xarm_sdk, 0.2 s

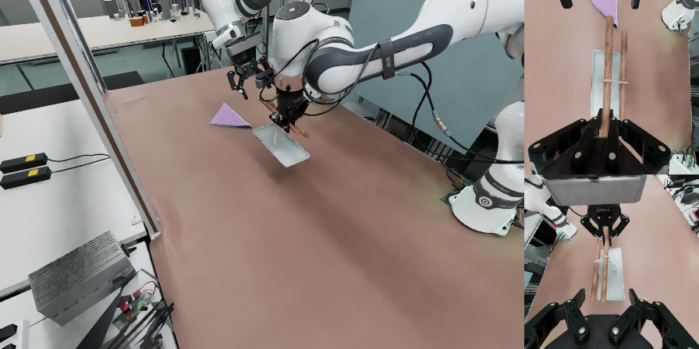R 509 -108 324, -18 50 -85, 98 0 -21, 88. L 492 65 280, -22 -18 -96, -98 -1 22, 15. Camera 930 623 726, -38 -63 -68, -86 51 0
right.set_servo_cartesian([509.1, -107.9, 324.4, -166.4, -29.4, 83.1])
right.set_gripper_position(850)
left.set_servo_cartesian([492.2, 65.2, 279.5, 167.1, -9.8, -87.2])
left.set_gripper_position(149)

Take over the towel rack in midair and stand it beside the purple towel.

right.set_servo_cartesian([510.7, -98.3, 330.1, -166.4, -31.3, 83.5])
left.set_servo_cartesian([497.9, 70.6, 279.8, 168.5, -7.6, -87.5])
left.set_gripper_position(0)
